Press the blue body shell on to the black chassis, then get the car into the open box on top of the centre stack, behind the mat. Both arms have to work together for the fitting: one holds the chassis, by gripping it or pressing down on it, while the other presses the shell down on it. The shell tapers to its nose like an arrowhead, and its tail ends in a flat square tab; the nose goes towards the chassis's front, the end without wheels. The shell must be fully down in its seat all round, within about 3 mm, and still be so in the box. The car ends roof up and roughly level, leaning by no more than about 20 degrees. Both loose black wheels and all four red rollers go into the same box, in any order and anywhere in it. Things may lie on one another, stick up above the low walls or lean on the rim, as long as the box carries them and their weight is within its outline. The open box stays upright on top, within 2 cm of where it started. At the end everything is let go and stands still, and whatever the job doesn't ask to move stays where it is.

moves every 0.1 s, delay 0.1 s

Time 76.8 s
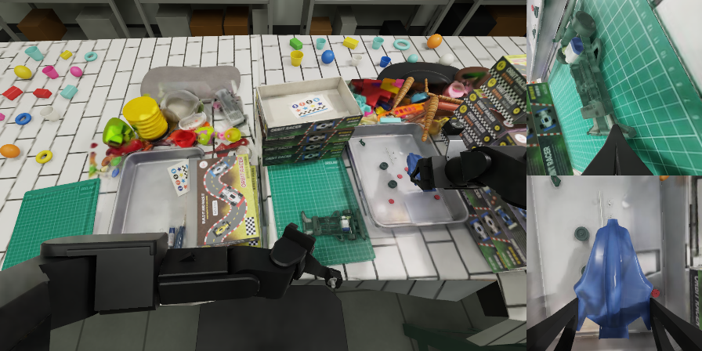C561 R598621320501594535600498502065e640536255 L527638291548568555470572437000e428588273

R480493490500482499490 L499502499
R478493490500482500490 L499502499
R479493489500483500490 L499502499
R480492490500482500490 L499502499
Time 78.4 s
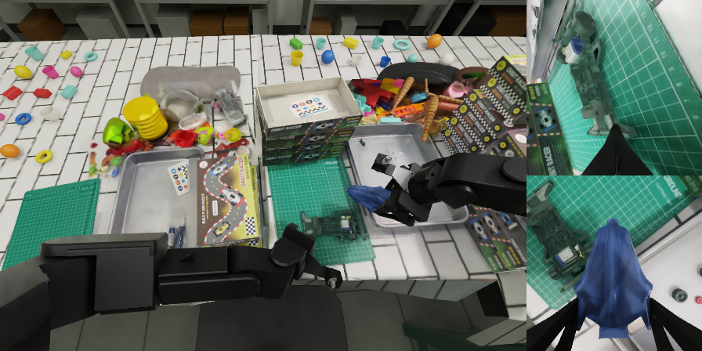C561 R567621305475595517549497587065e637535263 L527638291548568555470572437000e428588273

R473493490500482501490 L499502499
R475493491500482501490 L499502499
R475493492500481501490 L499502499
R481494494500482500490 L499502499
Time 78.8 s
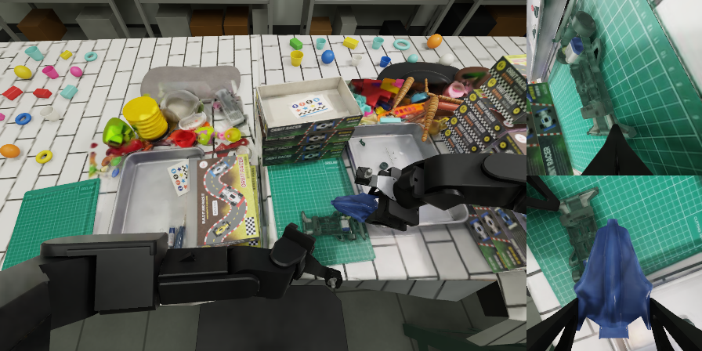C561 R558621300471595508525499597065e634537268 L527638291548568555470572437000e428588273

R485496496501483500490 L499502499
R490499499501485500490 L499502499
R491501499500486500490 L499502499
R492506501501492499490 L499502499
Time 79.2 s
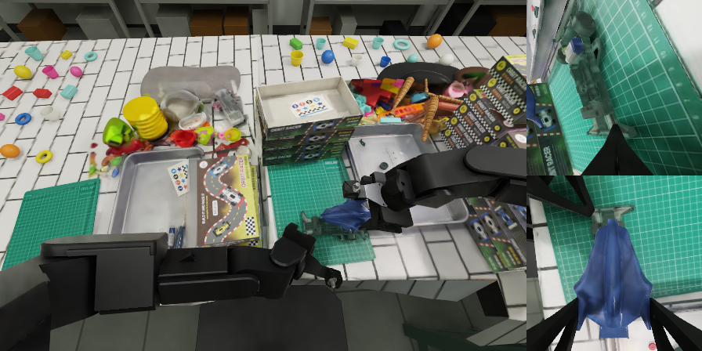C561 R553621298470595501504500600065e631537273 L527638291548568555470572437000e428588273

R493510501 L499502499
R495511498 L499502499
R497510495 L499502499
R498508495 L499502499
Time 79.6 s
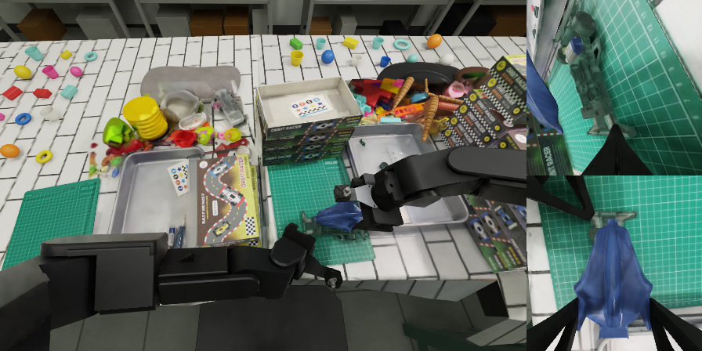C561 R550624299471596502499498600065e628540276 L527638291548568555470572437000e428588273

R497507497 L499502499
R497506497 L499502499
R497507496 L499502499
R498507496 L499502499
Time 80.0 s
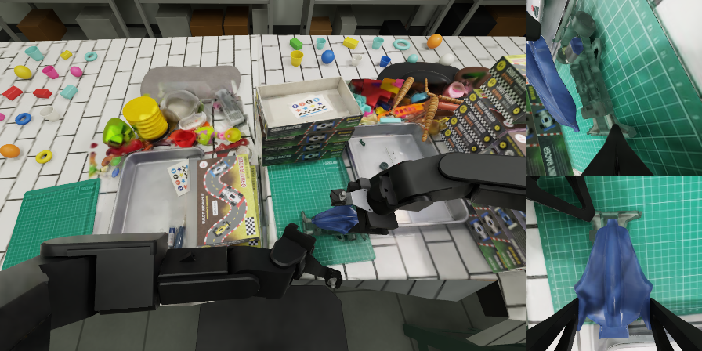C561 R549627298471596502500498600065e627542277 L527638291548568555470572437000e428588273

R498504497 L499502499
R499500498 L499502499
L499502499
L499502499
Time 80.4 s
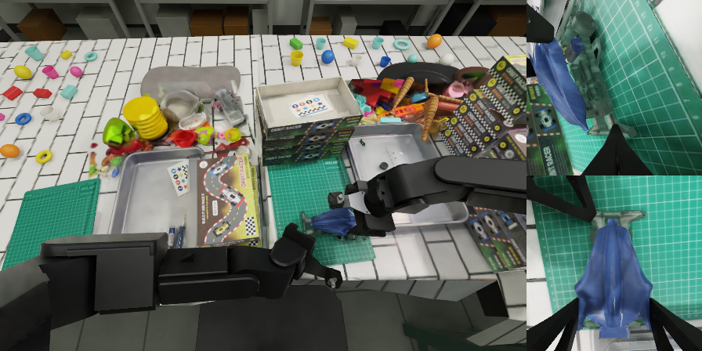C561 R549629298471596501499499600065e626543277 L527638291548568555470572437000e428588273

L499502499
L499502499
L499502499
L499502499
L499502499
L499502499
R499504500 L499502499
R498509500500500498490 L499502499
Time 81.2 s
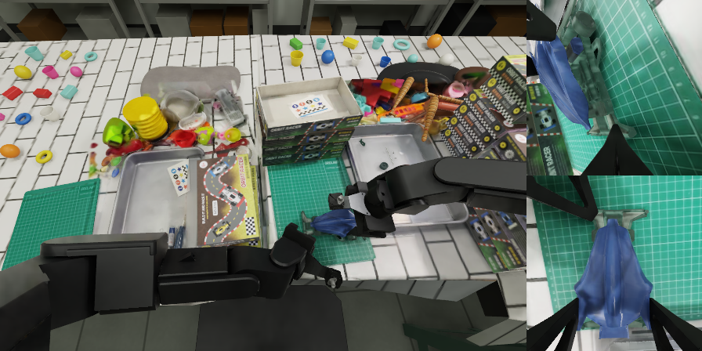C561 R549630297471596501499499600065e626543277 L527638291548568555470572437000e428588273

R499511501 L499502499
R498512500 L499502499
R502509500 L499502499
R502508500 L499502499
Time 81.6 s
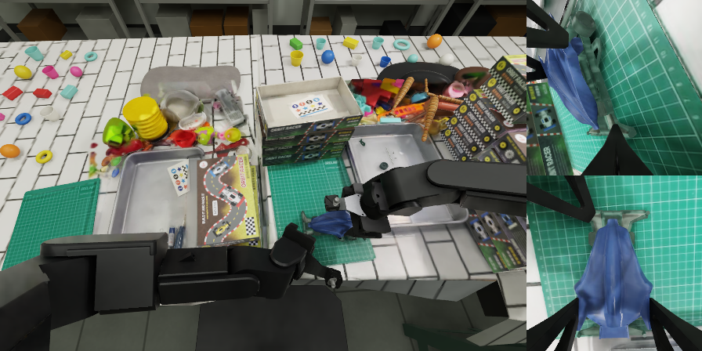C561 R549632297472596501499498600065e625545278 L527638291548568555470572437000e428588273

R501509500 L499502499
R500510500 L499502499
R500510500 L499502499
R500511500 L499502499
